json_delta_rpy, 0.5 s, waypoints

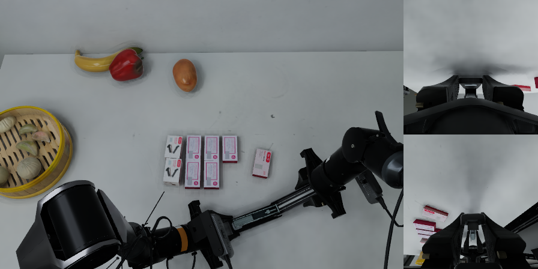R 225 -191 61, -9 25 -96, -93 -36 0, 32. L 160 -28 13, 30 -76 -58, 93 37 0, 33. Camera 3 2 830, 43 4 -90, 3 -100 -3

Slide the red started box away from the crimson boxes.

{"right": {"position": {"x": 0.2, "y": -0.3, "z": 0.3}, "rotation": {"roll": -0.4, "pitch": 0.1, "yaw": 0.2}, "grip": 0.46}, "left": {"position": {"x": 0.9, "y": 0.0, "z": -0.2}, "rotation": {"roll": -0.2, "pitch": 0.1, "yaw": 0.2}, "grip": 0.53}}
